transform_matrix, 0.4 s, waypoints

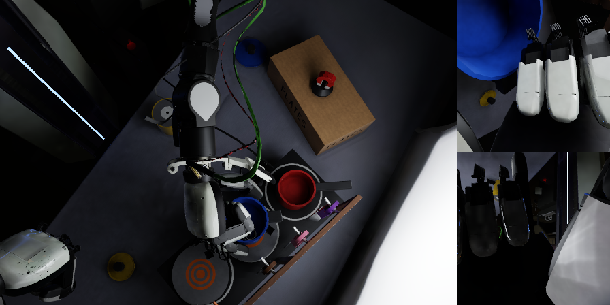R 320 -284 202, -43 -31 -85, -1 -94 35, 90, tips 39 129 71, 43 9 79, 22 74 7, 36 73 -8, 46 74 -26. L 532 0 154, 26 7 -96, 38 -93 3, 78, tips 45 -119 68, 44 -15 73, 24 -71 8, 36 -69 -6, 50 -67 -21. Camera 542 -80 833, -16 23 -96, 82 58 0
right matrix: 0.905 -0.014 -0.425 0.320 -0.160 -0.937 -0.311 -0.284 -0.394 0.350 -0.850 0.202; gripper: 0.090; thumb: 0.039 0.129 0.071; index: 0.043 0.009 0.079; middle: 0.022 0.074 0.007; ring: 0.036 0.073 -0.008; little: 0.046 0.074 -0.026
left matrix: 0.889 0.375 0.261 0.532 0.369 -0.926 0.074 0.000 0.270 0.031 -0.962 0.154; gripper: 0.078; thumb: 0.045 -0.119 0.068; index: 0.044 -0.015 0.073; middle: 0.024 -0.071 0.008; ring: 0.036 -0.069 -0.006; little: 0.050 -0.067 -0.021

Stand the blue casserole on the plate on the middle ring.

right matrix: 0.905 -0.013 -0.425 0.320 -0.160 -0.937 -0.311 -0.284 -0.394 0.350 -0.850 0.202; gripper: 0.095; index: 0.043 0.010 0.079
left matrix: 0.865 0.442 0.238 0.549 0.427 -0.897 0.114 -0.003 0.264 0.003 -0.964 0.145; gripper: 0.035
